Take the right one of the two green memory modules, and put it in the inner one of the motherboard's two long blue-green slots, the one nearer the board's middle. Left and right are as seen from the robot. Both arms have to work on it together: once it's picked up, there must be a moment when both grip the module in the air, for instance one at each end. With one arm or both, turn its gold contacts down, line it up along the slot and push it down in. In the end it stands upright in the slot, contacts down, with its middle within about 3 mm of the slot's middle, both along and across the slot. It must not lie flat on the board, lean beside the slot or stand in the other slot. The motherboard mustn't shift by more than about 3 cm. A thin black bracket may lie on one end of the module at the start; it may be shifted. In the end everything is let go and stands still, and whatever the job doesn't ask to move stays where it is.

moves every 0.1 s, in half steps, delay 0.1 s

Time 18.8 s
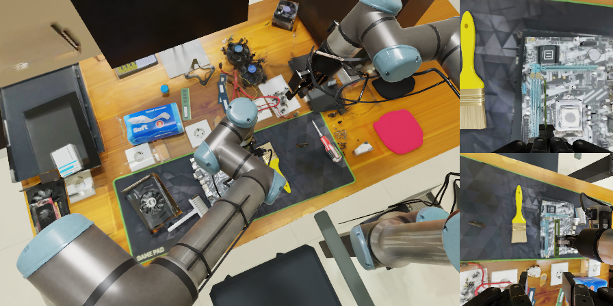C571 R546704361457588479421452462045 L507758335495600498409494458003

L500514500
L500506500
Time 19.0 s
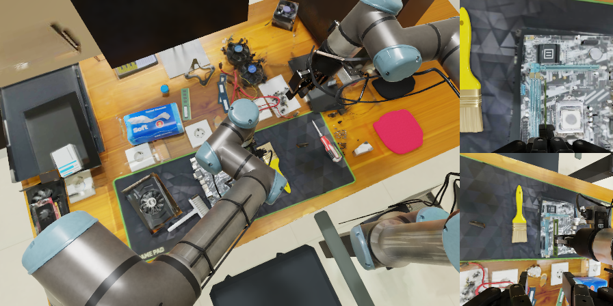C571 R546704361457588479421452462045 L507760335494600497410493458003

hold
hold
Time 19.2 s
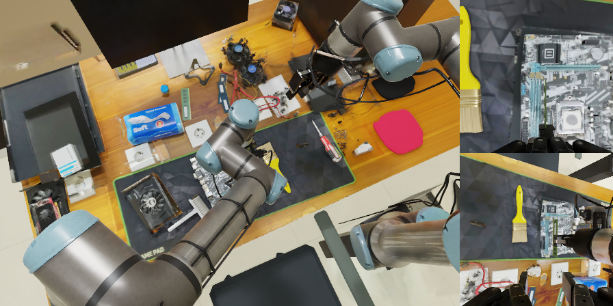C571 R546704361457588479421452462045 L507760335494600497410493458003

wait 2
L502506500
L502510500500502502497
L502516500
L502520500
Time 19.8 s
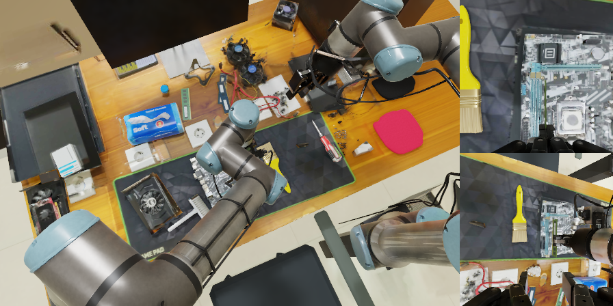C571 R546704361457588479421452462045 L508761335493600497410493458003

L502520500
L500522500
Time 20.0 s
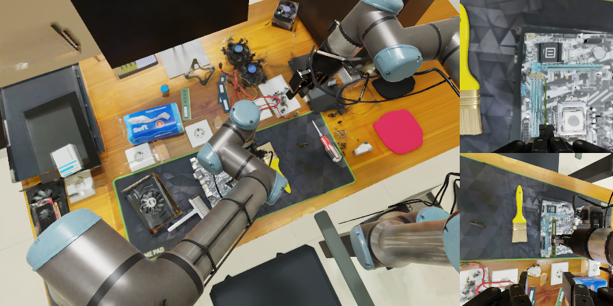C571 R546704361457588479421452462045 L508762335493600497409492458003

L500520500
L500518500
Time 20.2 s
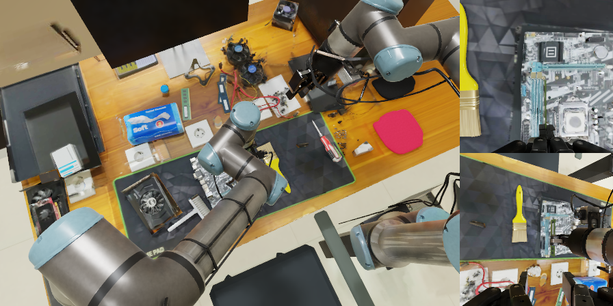C571 R546704361457588479421452462045 L508763335493600497409492458003

L500516500
L500514500
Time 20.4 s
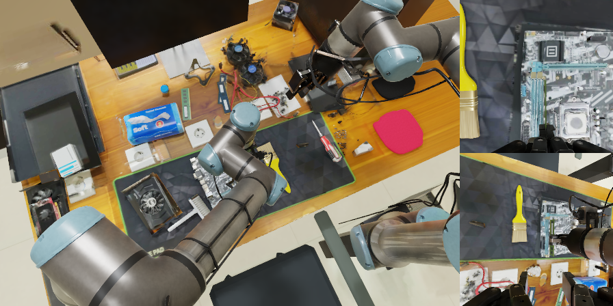C571 R546704361457588479421452462045 L508764335493600497409492458003

L500512500
L500510500
